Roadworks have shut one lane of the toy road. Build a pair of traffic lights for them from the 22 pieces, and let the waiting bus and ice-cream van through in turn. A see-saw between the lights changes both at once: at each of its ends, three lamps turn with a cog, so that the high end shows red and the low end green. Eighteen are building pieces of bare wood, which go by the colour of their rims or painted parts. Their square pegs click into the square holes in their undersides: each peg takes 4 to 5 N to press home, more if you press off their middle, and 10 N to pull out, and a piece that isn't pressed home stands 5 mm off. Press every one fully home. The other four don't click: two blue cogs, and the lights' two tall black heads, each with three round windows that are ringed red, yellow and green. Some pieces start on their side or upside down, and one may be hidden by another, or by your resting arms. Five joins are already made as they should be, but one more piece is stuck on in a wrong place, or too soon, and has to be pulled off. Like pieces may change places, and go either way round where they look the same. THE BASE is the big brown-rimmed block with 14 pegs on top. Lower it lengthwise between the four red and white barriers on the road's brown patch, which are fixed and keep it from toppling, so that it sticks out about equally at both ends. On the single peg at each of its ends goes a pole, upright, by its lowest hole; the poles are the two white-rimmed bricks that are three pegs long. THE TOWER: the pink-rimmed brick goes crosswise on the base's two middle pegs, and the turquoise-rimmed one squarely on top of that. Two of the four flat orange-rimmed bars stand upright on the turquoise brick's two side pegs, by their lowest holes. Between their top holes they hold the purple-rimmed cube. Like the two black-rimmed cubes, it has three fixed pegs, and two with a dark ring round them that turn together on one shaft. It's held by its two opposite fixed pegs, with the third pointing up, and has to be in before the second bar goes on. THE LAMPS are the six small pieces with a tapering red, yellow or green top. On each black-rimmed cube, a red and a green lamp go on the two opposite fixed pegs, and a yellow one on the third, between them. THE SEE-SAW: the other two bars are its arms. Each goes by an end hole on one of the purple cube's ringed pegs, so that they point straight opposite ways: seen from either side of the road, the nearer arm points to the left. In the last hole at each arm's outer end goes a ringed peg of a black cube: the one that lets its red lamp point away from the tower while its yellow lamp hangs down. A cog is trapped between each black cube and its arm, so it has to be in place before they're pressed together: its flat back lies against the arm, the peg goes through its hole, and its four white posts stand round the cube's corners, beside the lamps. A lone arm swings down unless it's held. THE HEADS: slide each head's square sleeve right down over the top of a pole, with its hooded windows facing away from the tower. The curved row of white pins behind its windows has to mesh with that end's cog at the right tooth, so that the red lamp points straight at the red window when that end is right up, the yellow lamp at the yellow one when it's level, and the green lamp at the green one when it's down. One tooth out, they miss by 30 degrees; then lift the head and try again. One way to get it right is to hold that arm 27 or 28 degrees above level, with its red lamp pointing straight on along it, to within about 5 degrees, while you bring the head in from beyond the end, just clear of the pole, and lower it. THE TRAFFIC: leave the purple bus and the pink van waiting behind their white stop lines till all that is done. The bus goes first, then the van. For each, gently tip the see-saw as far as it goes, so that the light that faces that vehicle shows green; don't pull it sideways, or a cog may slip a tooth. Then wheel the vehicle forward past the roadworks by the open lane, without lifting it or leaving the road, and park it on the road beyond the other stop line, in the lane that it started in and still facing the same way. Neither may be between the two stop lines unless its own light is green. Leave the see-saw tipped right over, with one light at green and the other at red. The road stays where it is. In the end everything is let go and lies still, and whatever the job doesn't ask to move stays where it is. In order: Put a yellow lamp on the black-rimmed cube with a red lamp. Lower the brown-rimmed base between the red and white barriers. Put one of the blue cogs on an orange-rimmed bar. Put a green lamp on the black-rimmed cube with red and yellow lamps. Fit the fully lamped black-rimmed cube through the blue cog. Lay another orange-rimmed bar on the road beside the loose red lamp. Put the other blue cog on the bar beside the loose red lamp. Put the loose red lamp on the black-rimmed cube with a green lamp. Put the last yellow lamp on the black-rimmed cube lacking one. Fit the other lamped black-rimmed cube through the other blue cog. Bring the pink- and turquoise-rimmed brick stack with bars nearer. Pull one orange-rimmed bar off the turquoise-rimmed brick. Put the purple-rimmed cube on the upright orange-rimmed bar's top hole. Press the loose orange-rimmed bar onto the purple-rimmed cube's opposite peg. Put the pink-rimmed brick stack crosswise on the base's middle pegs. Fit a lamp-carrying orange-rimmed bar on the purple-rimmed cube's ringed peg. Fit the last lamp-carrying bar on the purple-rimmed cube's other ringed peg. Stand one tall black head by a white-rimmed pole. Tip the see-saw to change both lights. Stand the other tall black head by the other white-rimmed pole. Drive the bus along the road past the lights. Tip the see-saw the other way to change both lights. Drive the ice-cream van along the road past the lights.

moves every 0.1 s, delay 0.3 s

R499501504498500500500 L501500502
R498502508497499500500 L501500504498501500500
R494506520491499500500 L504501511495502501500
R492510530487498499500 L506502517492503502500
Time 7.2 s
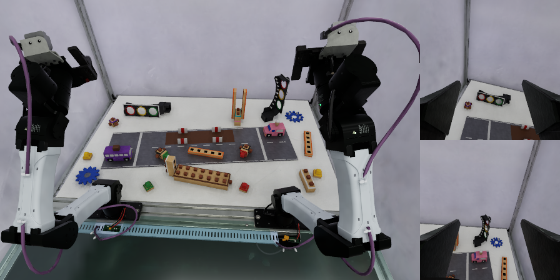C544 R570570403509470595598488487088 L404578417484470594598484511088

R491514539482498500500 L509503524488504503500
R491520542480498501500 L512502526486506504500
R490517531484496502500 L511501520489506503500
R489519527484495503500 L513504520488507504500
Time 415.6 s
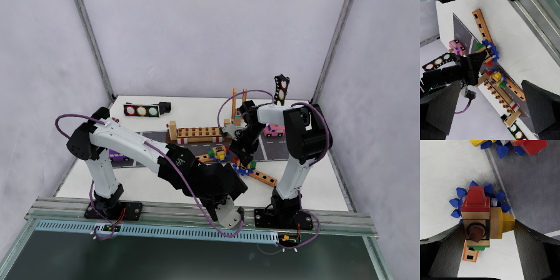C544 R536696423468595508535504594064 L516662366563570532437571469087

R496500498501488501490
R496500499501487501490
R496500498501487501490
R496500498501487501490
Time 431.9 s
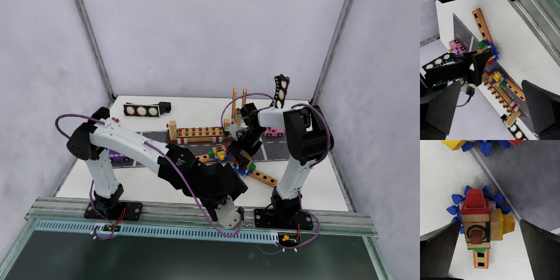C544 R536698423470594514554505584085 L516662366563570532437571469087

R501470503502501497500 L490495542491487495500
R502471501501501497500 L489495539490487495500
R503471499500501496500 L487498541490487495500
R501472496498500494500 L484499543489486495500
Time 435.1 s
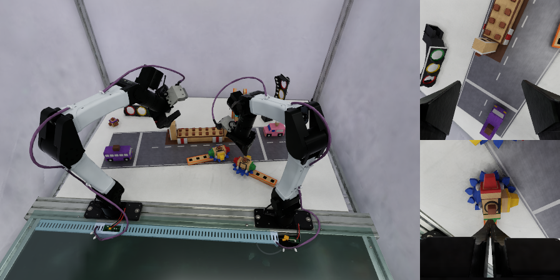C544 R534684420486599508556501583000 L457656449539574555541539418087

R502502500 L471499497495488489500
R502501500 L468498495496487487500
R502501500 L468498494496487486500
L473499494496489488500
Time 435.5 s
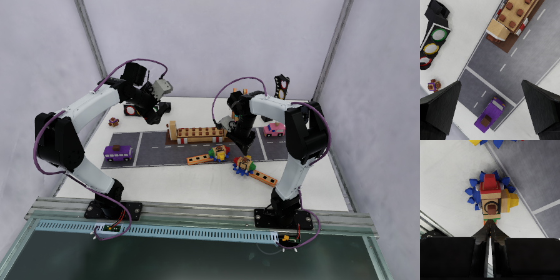C544 R534684420486599508556501583000 L445655452536573558557532424087

L471498493496487487500
L471498491497487486500
L475499491497489487500
L472497489498488487500
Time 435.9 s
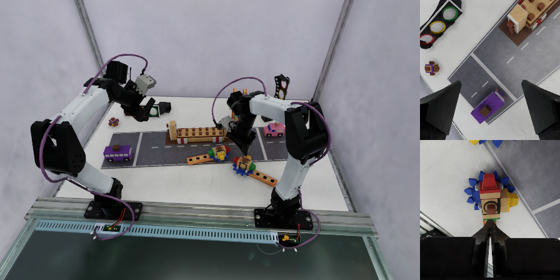C544 R534684420486599508556501583000 L431653454532570563573524436087

L477497488498489487500
L479499488498490487500
L481499488499490488500
L488500489499493489500
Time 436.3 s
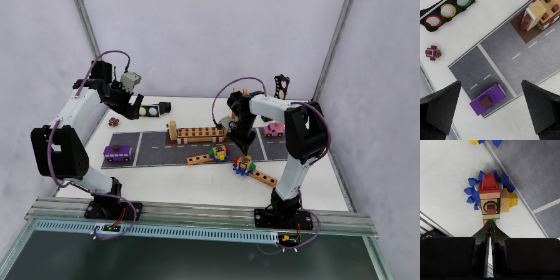C544 R534684420486599508556501583000 L420651453529568568584517448087

L490501490499494490500
L492500491499495491500
L495501492499496491500
L498502492499498492500
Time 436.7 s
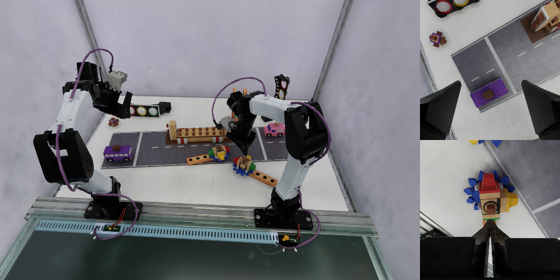C544 R534684420487599508556501583000 L411649451525565572591511459087

L499502493500498493500
L498502493500498493500
L497502493500497493500
L497501494500498493500
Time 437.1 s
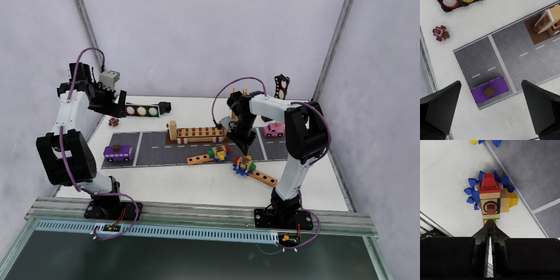C544 R534684420487599508556501583000 L408648450523564573593507464087

L501502495499499494500
L504503495499501495500
L506503496499501496500
L506502496499501496500
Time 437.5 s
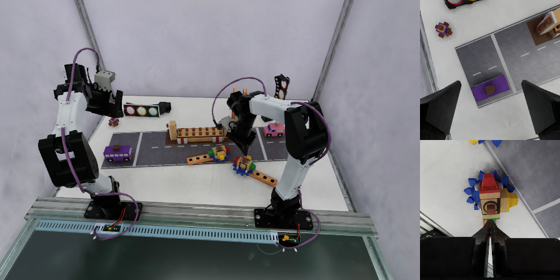C544 R534684420487599508556501583000 L405648449522563575595505468087

L505502497500501496500
L505502497500501496500
L505502497500502496500
L505502497500502496500
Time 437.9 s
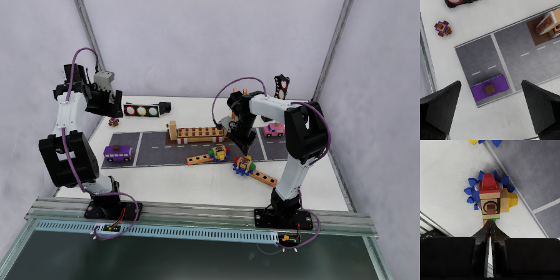C544 R534684420487599508556501583000 L405648448522563574595504469087

L505503497500502496500
L505503497500501497500
L504503497500501497500
L504502497500501497500
L504502498500501497500
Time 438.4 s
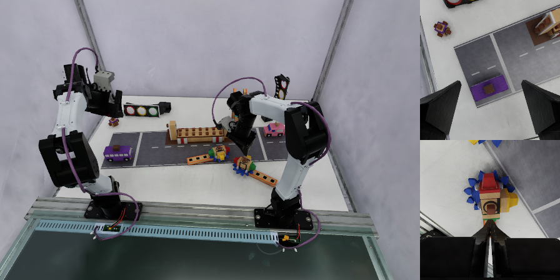C544 R534684420487599508556501583000 L405648448522563574595503469087

L504502498500501497500
L504502498500501497500
L504502498500501497500
L504502498500501497500
L504502498500501497500
L503501499
hold
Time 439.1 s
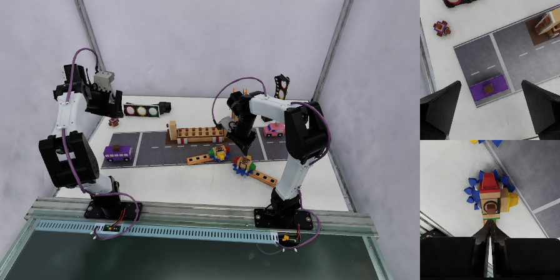C544 R534684420487599508556501583000 L406648448523563574595503469087

hold
hold
hold
R500503500
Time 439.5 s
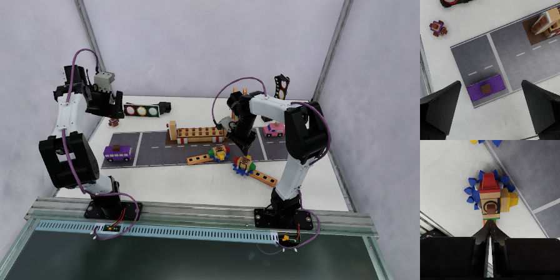C544 R534684420487599508556501583000 L406649448524563574595501468087

R500507500
R500510500
R499512502
R498511505
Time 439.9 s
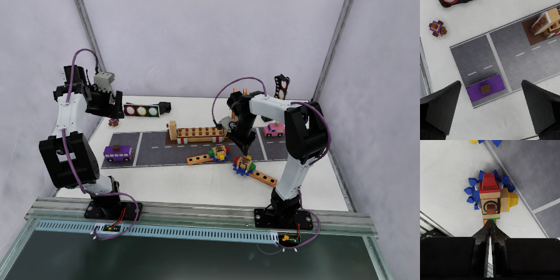C544 R534684420487599508556501583000 L406649448525563574595500468087

R497510506
R497510506503500501500
R497511506503500501500
R498509505
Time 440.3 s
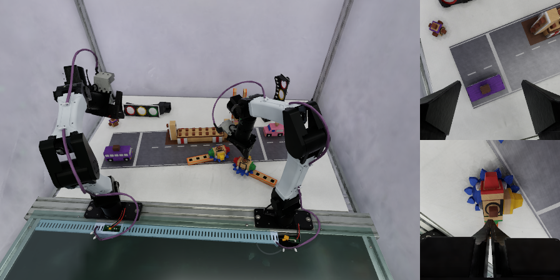C544 R535688418488599506556502583000 L407649447525563574595500468087

R498508505502500500500
R499510503501500500500
R499512502
R500515500499500499500
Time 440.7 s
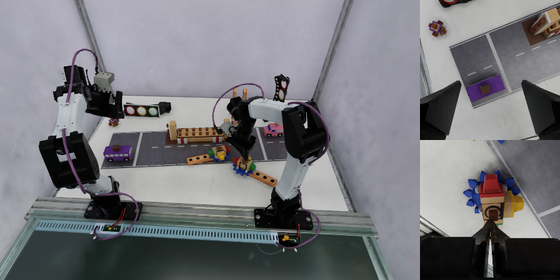C544 R535689418488599506556502583000 L407649447525563574595500468087

R501518497497500499500
R502521495496499498500
R503523494495499498500
R503523495495499498500
R503522495495499498500
R502516497497499498500
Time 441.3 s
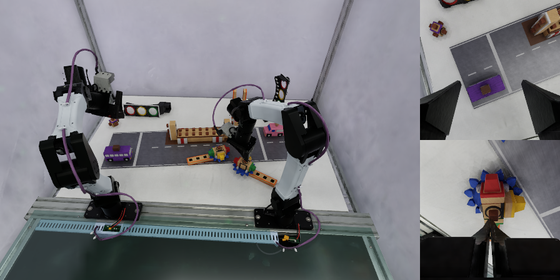C544 R535690417488599505557503582000 L406649448525562574595500468087

R500512500499499499500
R499507503501499500500
R499504506503499500500
R498497508503499500500
R498491509504499501500
R498486509504499501500
R498482509504499501500
R497483509504499501500
R497485509504499501500
R498489507504499501500
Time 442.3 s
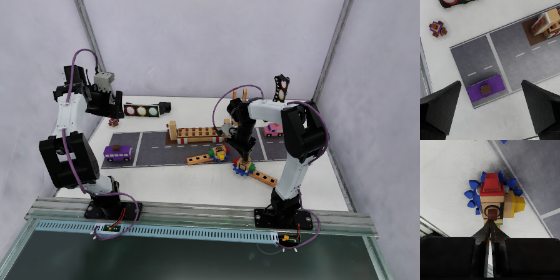C544 R535690418488599505557503582000 L406649448525562574595500468087

R498490507504499501500
R497490507504499501500
R497490508504499501500
R497490508504499502500
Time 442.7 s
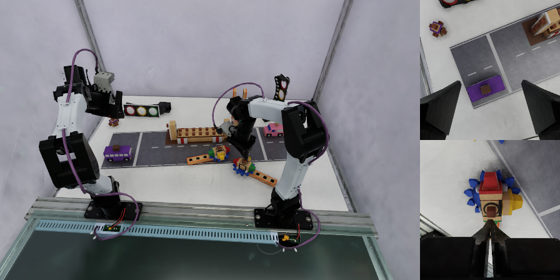C544 R535689418488599505557503582000 L406649448525562574595500468087

R497490508504499502500
R497490508504499502500
R496490508504499502500
R496490508504499502500
R496490508504499502500
R496490508504499502500
R496490508504499502500
R496491507504499502500
R498493505503499501500
R499496502
R500497502
